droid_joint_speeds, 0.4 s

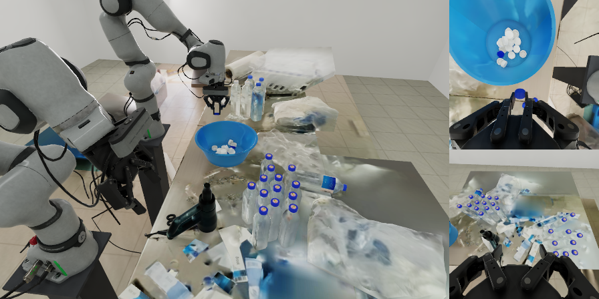R joints -6 -63 -6 -159 -1 124 -10, 349 -449 397, 48 -1 -88, -1 -100 1, 90. L joints 2 -19 0 -159 -1 139 89, 372 399 154, -1 -2 -100, -100 -7 1, 27. Camera 552 -826 816, -9 80 -59, 99 11 0

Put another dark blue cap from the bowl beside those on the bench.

[0.00, 0.00, 0.00, 0.00, 0.00, 0.00, 0.00, 0.00, 0.12, 0.17, 0.17, -0.15, 0.11, 0.32, 0.25, 1.00]
